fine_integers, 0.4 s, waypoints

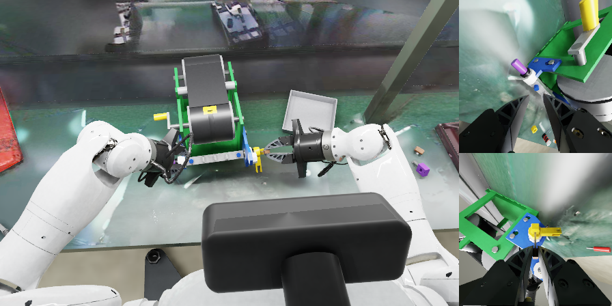R 439 -81 131, 27 79 -55, -84 -8 -53, 9. L 418 150 143, 36 -39 -85, 70 -49 52, 35. Camera 11 48 872, 50 -3 -87, -5 -100 0
43912,-8132,13098,-17858,12368,3211,871,41810,14973,14260,23253,11572,2038,3491

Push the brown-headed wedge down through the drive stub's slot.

44354,-8074,12547,-17941,12377,3255,0,41827,14993,14263,23246,11585,2038,3584
